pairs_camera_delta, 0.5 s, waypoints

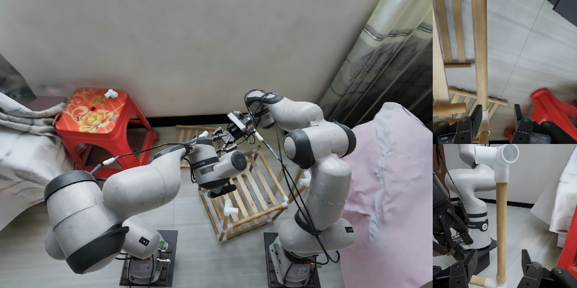R -16 17 1092, -81 55 -22, -58 -68 45, 61. L -59 165 1060, -39 32 87, -86 20 -46, 46. Camera 1345, 2 -54 -84

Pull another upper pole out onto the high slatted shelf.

R: position x=-3 y=+2 z=-1 grip=-1 | L: position x=+34 y=+30 z=+21 rotation rx=-3.9 ry=-1.2 rz=+4.4 grip=-1
